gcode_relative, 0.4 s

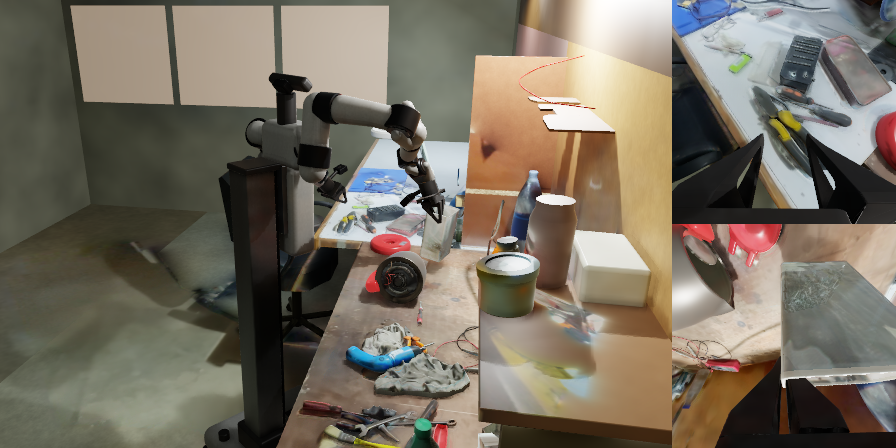R 428 -286 198, 13 -37 -92, 94 33 0, 3. L 477 275 121, 70 0 -71, 0 -100 1, 51. Base. Camera -1029 -1513 868, 60 72 -34, 77 -64 0

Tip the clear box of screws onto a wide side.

T1 G91 G1 X40.7 Y21.4 Z-0.6 A9.3 B2.9 C-14.2 S0.0
T2 G91 G1 X0.0 Y0.0 Z0.0 A0.0 B0.0 C0.0 S51.5
